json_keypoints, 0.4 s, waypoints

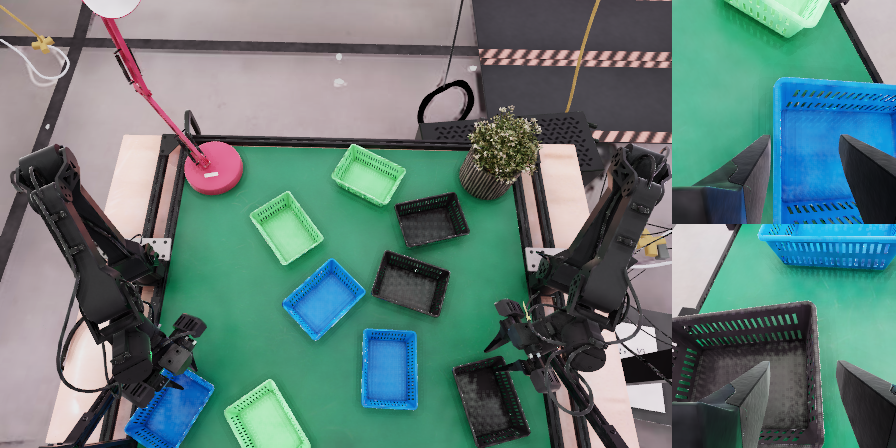R -183 -295 95, -34 65 -68, 94 25 -23, 37. L -229 315 93, -41 -36 -84, -86 45 23, 36. Camera -276 19 1004, 38 1 -92, 2 -100 0
{"right": {"points": [-141.9, -373.4, 175.8, -209.2, -302.1, 101.0, -156.0, -287.9, 88.1]}, "left": {"points": [-179.6, 357.8, 193.3, -253.6, 327.9, 99.3, -205.0, 302.3, 86.2]}}

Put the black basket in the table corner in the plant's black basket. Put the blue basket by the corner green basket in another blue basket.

{"right": {"points": [-139.8, -373.3, 147.8, -207.0, -301.8, 73.2, -154.2, -288.0, 60.0]}, "left": {"points": [-175.4, 357.3, 167.4, -249.2, 327.8, 73.3, -201.4, 302.6, 60.2]}}
